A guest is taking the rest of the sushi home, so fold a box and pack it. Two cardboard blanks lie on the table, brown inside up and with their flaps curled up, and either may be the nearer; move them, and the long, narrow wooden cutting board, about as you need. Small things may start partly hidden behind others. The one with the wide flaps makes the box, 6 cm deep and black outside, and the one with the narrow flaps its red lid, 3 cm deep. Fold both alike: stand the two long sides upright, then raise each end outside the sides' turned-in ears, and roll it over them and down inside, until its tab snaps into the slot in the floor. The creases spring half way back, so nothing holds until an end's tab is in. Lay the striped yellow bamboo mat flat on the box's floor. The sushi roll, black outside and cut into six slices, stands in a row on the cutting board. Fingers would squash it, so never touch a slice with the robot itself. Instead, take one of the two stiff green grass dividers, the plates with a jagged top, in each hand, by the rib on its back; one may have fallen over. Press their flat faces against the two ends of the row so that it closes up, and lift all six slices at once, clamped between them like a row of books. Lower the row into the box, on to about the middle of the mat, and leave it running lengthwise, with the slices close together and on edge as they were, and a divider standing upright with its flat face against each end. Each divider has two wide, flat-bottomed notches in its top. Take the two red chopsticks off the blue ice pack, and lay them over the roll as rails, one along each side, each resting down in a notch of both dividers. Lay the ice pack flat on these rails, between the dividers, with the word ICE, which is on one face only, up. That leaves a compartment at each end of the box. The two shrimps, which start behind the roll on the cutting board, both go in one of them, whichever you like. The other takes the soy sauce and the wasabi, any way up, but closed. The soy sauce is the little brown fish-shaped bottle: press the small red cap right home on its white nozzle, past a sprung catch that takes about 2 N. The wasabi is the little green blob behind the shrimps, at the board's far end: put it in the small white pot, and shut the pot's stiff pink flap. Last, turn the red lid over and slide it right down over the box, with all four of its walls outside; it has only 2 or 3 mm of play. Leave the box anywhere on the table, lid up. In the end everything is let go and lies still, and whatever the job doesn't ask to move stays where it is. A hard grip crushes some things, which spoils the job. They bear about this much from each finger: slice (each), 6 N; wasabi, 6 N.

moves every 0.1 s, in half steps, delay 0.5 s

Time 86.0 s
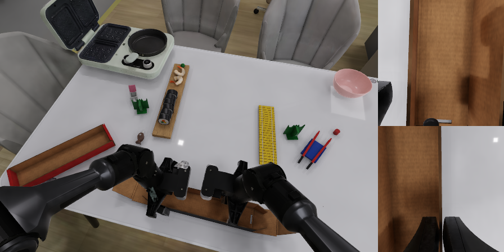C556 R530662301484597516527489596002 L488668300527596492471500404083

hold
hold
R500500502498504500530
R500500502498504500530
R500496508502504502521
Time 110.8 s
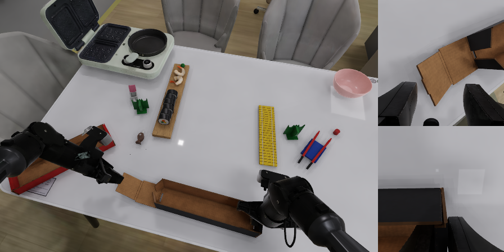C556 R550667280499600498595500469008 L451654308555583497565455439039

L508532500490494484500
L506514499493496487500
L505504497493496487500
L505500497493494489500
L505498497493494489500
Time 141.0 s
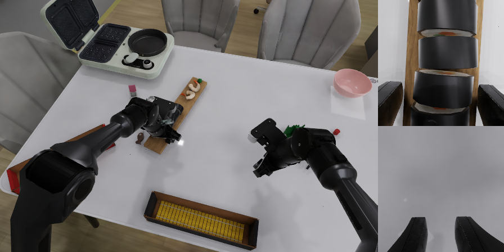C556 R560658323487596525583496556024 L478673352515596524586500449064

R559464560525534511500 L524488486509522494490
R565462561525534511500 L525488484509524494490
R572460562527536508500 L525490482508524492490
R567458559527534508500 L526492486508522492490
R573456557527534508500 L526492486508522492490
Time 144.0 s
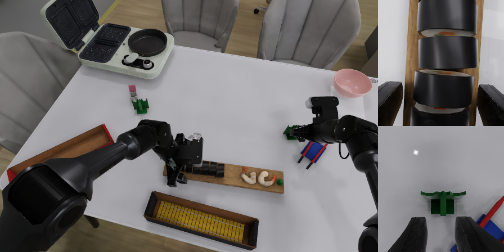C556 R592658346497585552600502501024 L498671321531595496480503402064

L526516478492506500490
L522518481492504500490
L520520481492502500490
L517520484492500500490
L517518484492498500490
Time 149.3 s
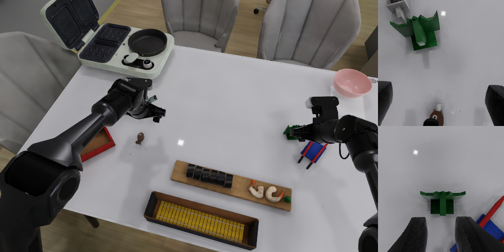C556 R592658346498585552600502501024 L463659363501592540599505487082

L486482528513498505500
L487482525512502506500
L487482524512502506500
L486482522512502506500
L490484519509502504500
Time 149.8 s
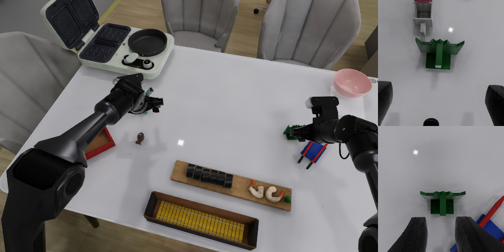C556 R592658346498585552600502501024 L460660370496588548599499511082

L492488512507502503500
L495492507
hold
hold
hold
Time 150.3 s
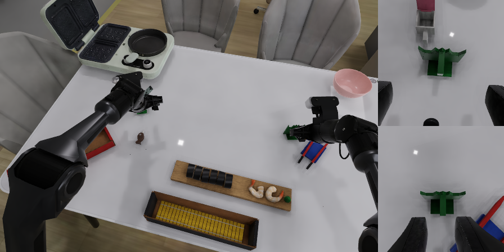C556 R592658346498585552600502501024 L459659372494586551599500512082

hold
R501522514490502500500 L502500500500500500495
R499544531482502500500 L500500500500500500495
R499556525480502501500 L502500500500500500490
R496558509482502500500 L502500500500500500490
R498536498488500501500 L500512510496500499490
R499512496494500499500 L498524519489502498490
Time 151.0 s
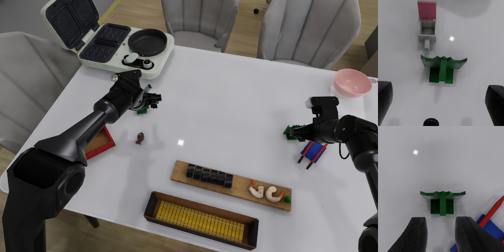C556 R592658346498585552600502501024 L458658373494585552599500512081

R499498496 L497530521487502499490
R499494494 L493534514483500498490
R501496494 L496530509485500499490
R501498494 L498518502489500498490
R499496494 L500516498491500498490
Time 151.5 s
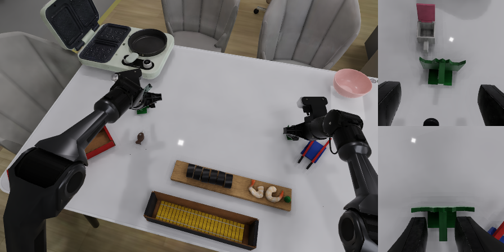C556 R592667351498590544600502500024 L459658375494585553599500511065

R499496496 L499516496493500497490
R500496498 L499518496493498497490
R500494500 L499520496493498497490
R500494500 L502518498493498497490
R500496500 L501512496494498499490
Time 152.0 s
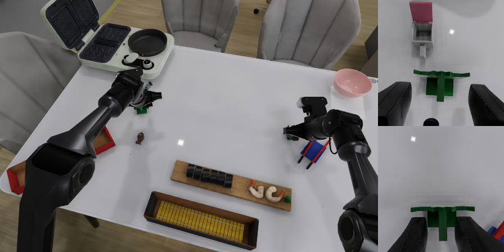C556 R592667350498590543600502500024 L458663379495588547599500510047

R500496500 L501506494496500499493
L500502492
L501502494
L501502494
L500502492
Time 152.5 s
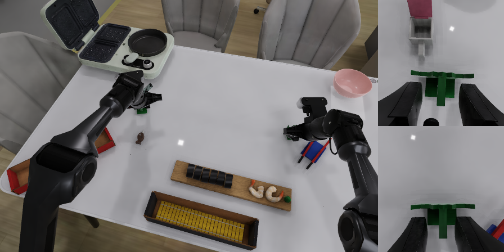C556 R592667350498590543600502500024 L458666379496589546599500510029

L501502494
L499500494
L499498496
L499498496
hold
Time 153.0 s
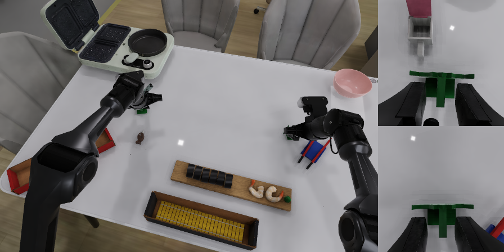C556 R592667350499590543600502500024 L458667379496589545600500510024

hold
hold
R500500502500500500476 L500500500500500500476
R500500502500500500476 L500500500500500500476
R500500502500500500490 L500500500500500500489
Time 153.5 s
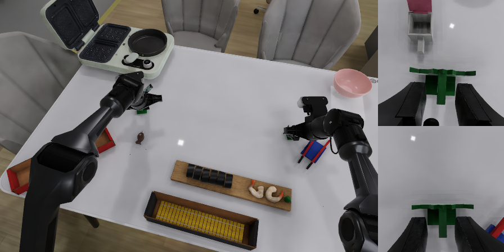C556 R592667350499590543600502500024 L458667378496590544599499510024

R500500502500500500494 L500500500500500500494
R500500502500500500494 L500500500500500500494
R500500500500500500494 L500500500500500500494
hold
hold
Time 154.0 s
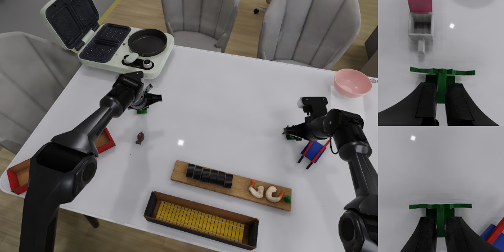C556 R592667350499590543600502500007 L458667378496590544599499510007

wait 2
R499470488508500500494 L506462480509504502494
R500440473515500501494 L509422459519508502494
R484426456519488502494 L525418447523528501494
R473426447521478501494 L543430447524548499494
R458454440515466503494 L552464449518562500494
R447482438511460502494 L554492451510568500494
R439500438507456503494 L555502453508568498494
R434508437504454501494 L555502453508568498494
R432508437503452503494 L549500456509566496494
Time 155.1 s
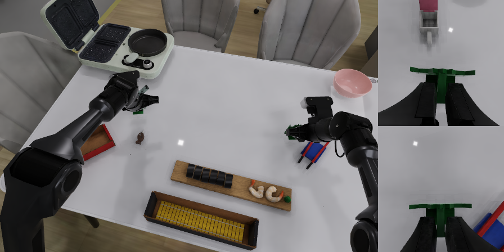C556 R590659345497588548600502503007 L457657370498587549600500503007

R430508436503452503494 L546500459509564496494
R426510435501452504494 L544502459509564496494
R422514430497452505494 L544504457507562496494
R419516432493450506494 L546508450503562497494
R417518435491450504494 L547510446501562496494
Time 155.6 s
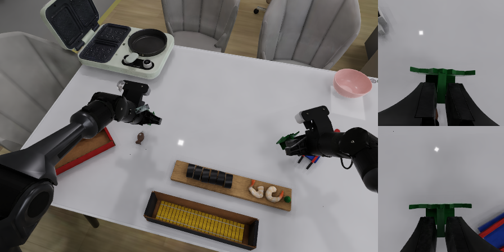C556 R580654334482584551595501532007 L466655357522586546590500457007

R418518439488450503494 L548510442497564497494
R419518441486450501494 L550510439496564499494
R422518444484450500494 L551510437494564499494
R426520447483452498494 L555508436494564501494
R434516455483454496494 L563504434493564504494
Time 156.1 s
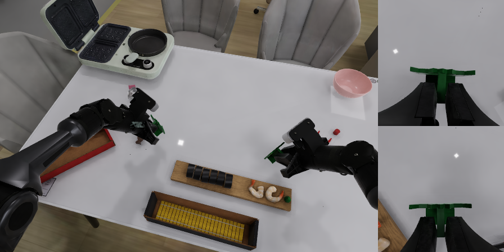C556 R569652324468583545579497561007 L474653346542584535560503420007

R437514459483458496494 L568504431491564506494
R444518463483464496494 L564508432490560509494
R450524462481468498494 L559514433488556509494
R459526466482472500494 L552516441486546509494
R464526469482476500494 L546518449485538507494
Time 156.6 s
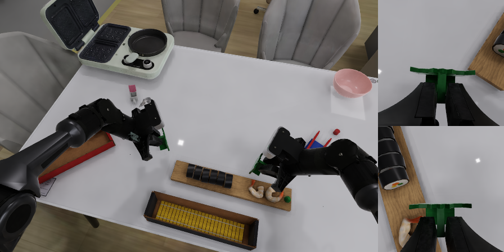C556 R555651318460586531555495583007 L479653335550585514519505402007

R471524474482482502494 L538518459486526503494
R476524475484488502494 L529518467486518501494
R483524477484492504494 L525518476485510499494
R485524479485494506494 L521518483485506497494
R487524478485496506494 L521520483485502497494
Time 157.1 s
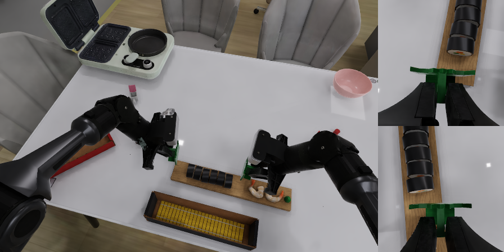C556 R547650315461589521536494593007 L487651325544590498480507402007

R487524478485496506494 L519520483485502495494
R487524480485496506494 L519520483485502495494
R488520482487496505494 L517516486487502497494
R489514488491498504494 L514506491491500496494
R492506492495498503494 L509500494
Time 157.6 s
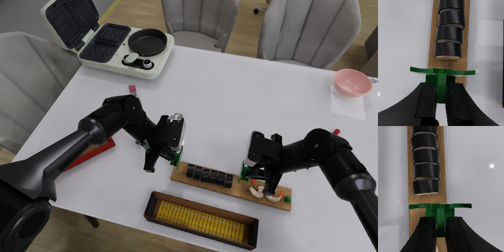C556 R545650315461590518531494595007 L489650323541591494471506404007

R497502495 L503498497
hold
hold
hold
hold
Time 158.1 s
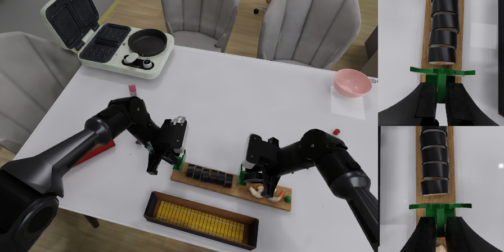C556 R544653313460591513530500595007 L491653321541590488470501404007

R497520503 L504520501
R491540506 L511538502
R493536506 L509536502
R495538507 L507542503
R497534507 L502540502
R497534507 L502540502
R493524506 L506528499
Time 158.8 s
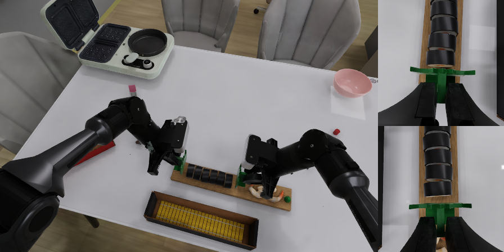C556 R543654312459590511529502596007 L492654320542590487470500404007

R489510507502502502494 L512516497
R485502506 L514508497
R483500506 L515506494502500498494
R483500506502500502494 L516504496
R485500506 L516502496
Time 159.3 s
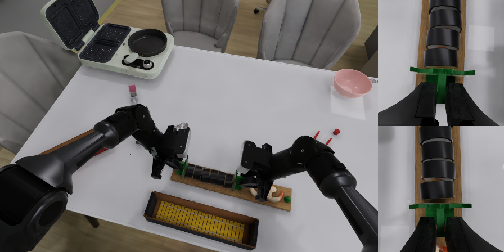C556 R542662313459590510529502596007 L493661321542590486471499404007

R485498507503502503494 L515504494
R483496508 L515504494500498498494
R486496509 L512504497
R487496507 L511504495
R487496507 L512502497
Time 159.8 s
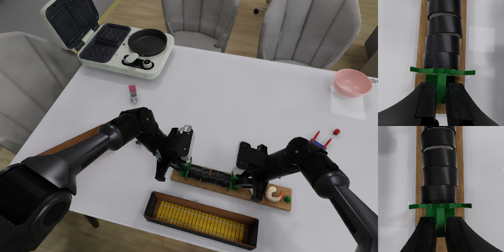C556 R539663313458590510528502596007 L496662320543589486470500405007

R487496507 L512500497
R487496507 L511500495
R487496507 L512500497
R487496505 L510500498
R487496505 L509500496
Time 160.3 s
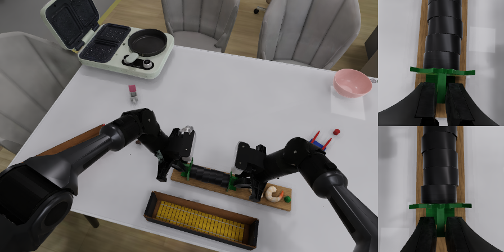C556 R539663313457590510528502596007 L496662320543589487470500405007

R489496505 L509500494
R489496505 L509500494
R488496503 L509500494
R488496503 L509500494
R490496502 L509500494
R490496502 L509500494
R490496502 L509500494
R490496502 L507500494
R488496503 L507500494
R488496503 L507500494
R490486502 L507490494
R492474502 L506478492
R490462500 L505466493
R489450498 L505454493
R487438489 L502440483
R487428478 L500432473
R485424469 L498428464
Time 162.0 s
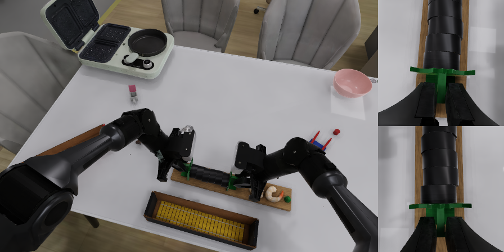C556 R539663313458590511529502596007 L496662320543589487471500404007

R483426463 L496430458
R481438451 L494442446
R478450441 L492454436
R475468434 L490472428
R474480430 L489484425
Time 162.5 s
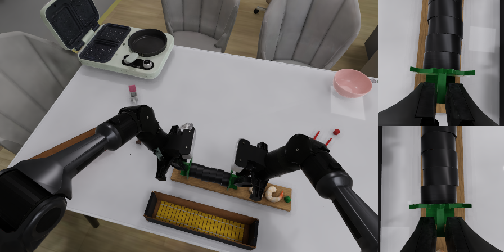C556 R538657312458590511529502596007 L496656318542590488471500404007

R475490434 L490492430
R480492447 L493496442
R483494461 L496496454
R487492480 L500496473
R489494486 L503498479
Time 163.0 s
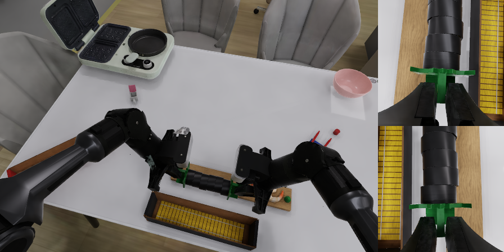C556 R536648301459590510528502596007 L493647307542590487471500404007

R489494488 L504498481
R489494488 L504498481
R487494489 L502498483
R490494492 L503498485
R490494492 L505498485
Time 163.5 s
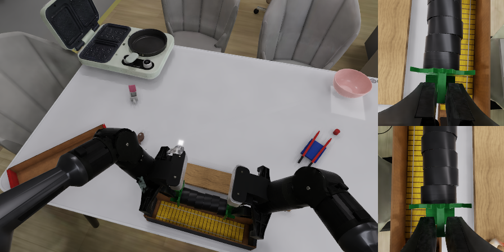C556 R533648290459591509528503596007 L490647296542590486470499405007

R490496492 L505498485
R491496498 L506500490
R493496504 L507500496
R494494510 L509498502
R494494512 L509498504
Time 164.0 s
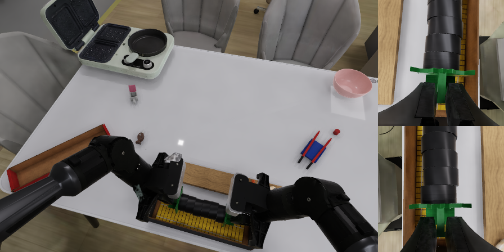C556 R532648286458590510528503596007 L489647292542590487470500405007

R492494512 L509498504
R494494512 L509498504
R494494512 L507498503
R492494512 L507498505
R492494512 L509498504
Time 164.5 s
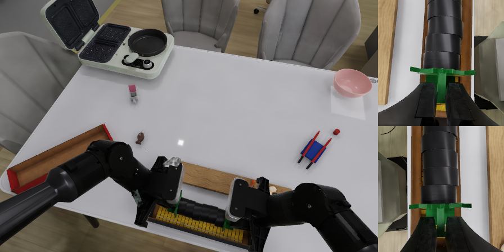C556 R532648284458590509528503596007 L489647290542590487470500405007

R494494512 L509498504
R494494512 L509498504
R494494512 L509498504
R494494512 L509498504
R494494512 L509498504
R495504503 L509508494
R494512493 L509516484
R495518495 L509522486
R492520502 L508522492
R492520510 L508522500
R492520512 L507524503
R492530512 L509534502
R492538512 L509542504
R492546512 L509548504
R493544514 L509546502
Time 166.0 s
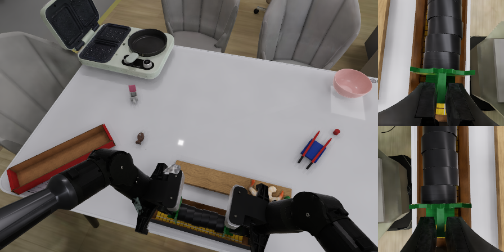C556 R532651281459591509528503596007 L489650287542590487471499404007

R493530514 L509534502
R494524512 L509528502
R494522512 L511526502
R494522510 L510526500
R494520510 L510524500
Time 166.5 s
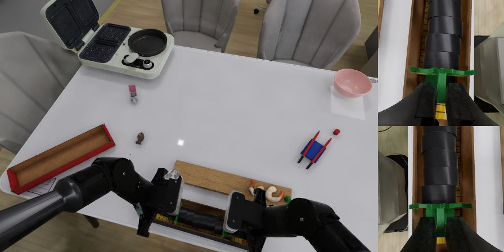C556 R531658281459590511528502596007 L489657287543590488471501404007

R494512508 L510514500
R497506505 L504510501
R501504504497502503494 L500508502496500501494
R505506503 L497508505
R509508502496502499494 L493510506497500503494
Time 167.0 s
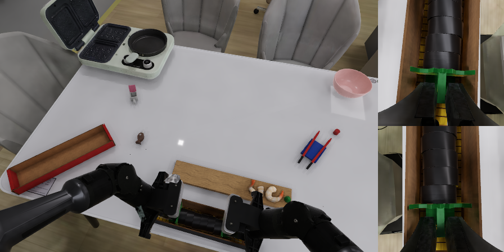C556 R532663281459590511528501596007 L489663287543590489471502404007

R507506503 L493510506
R507506503 L495510505
R507506503 L495510505
R507506503 L495510505
R507506503 L495510505
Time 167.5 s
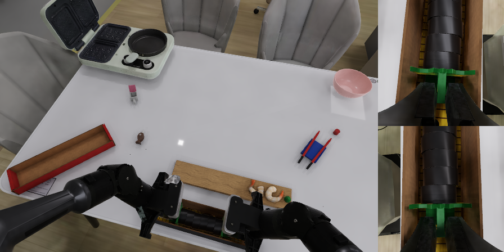C556 R532664281458590512528500596007 L489664287543589489471502404007

R507506503 L495510505
R507506505 L495508505
R507506503 L495504503
R505504503 L495502503
R504502501 L494502501
R504502499 L494502501
L496502501
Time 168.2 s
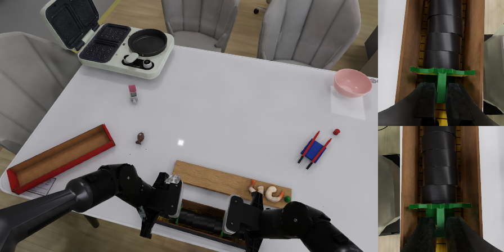C556 R532665282458590512529501596007 L489665288543590488471501404007

L496502501
hold
hold
hold
R502502500500498500514 L498500498500502500514
R502502500500498500507 L498500498500502500507
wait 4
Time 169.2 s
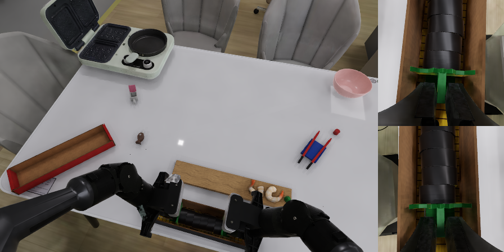C556 R532665282458590511529502596008 L489665288543589488471500404008

hold
hold
hold
hold
hold
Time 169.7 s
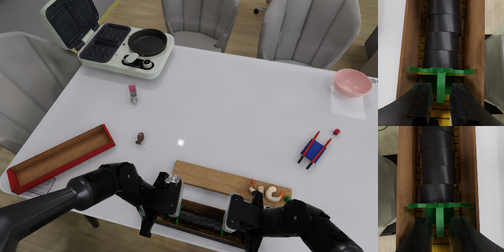C556 R532665282458590511529502596013 L489665288543589487470501404014

R505470497 L492468502
R513440493 L484436504
R531432511495516497500 L465424528502480500500
R550440530490534494500 L449428555502460498500
R556468549486550491500 L441452575502444498500
R555486559483558489500 L443466585501436496500
R552502566483562489500 L453476582503438495500
R555508570483564489500 L459478581505440495500
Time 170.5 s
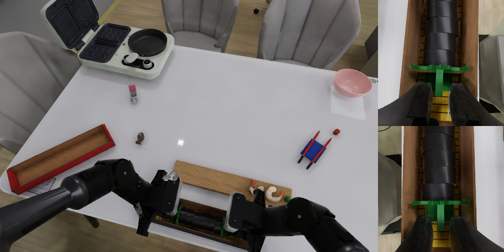C556 R533660282458590510529502596013 L487660288543589487471500404014

R557508569486564491500 L467478573507448494500
R559506571488564491500 L472480564507456496500
R561506568491564490500 L479482550508468498500
R565504569493564489500 L485484540508476498500
R567504567495566489500 L493486530510486498500
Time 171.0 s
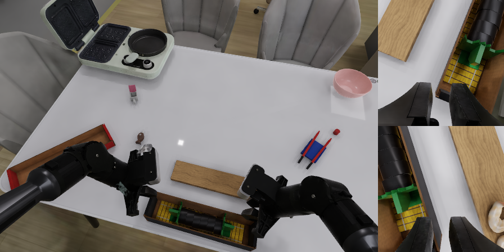C556 R544656291467593514559509580013 L477652300546589501507497400014

R569500568497566488500 L498488525510492500500
R573500567502566489500 L499488523510494500500
R575498567504564489500 L499488521510494500500
R578496564506564488500 L499490521508494500500
R578492564508564488500 L499490521510494500500
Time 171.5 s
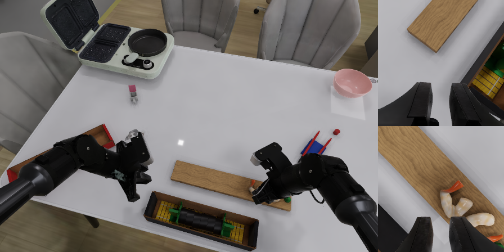C556 R555659301479597514589513545013 L473651307546588510529496404014

R582490561511564487500 L500490516508496498500
R584488563513564485500 L500494510
R588486560515564486500 L501496504
R588482560517564486500 L500496502
R582478553517558486500
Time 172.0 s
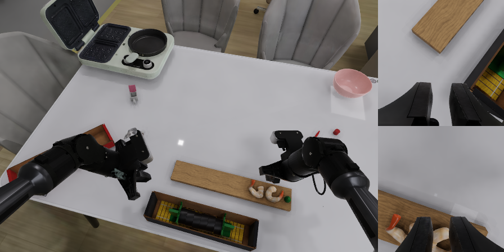C556 R566662311492598515600508500013 L472650309546588512531497405014

R579476548519552485500
R567470542517542486500
R560468538517534486500
R546462531515522486500
R538460524516514488500
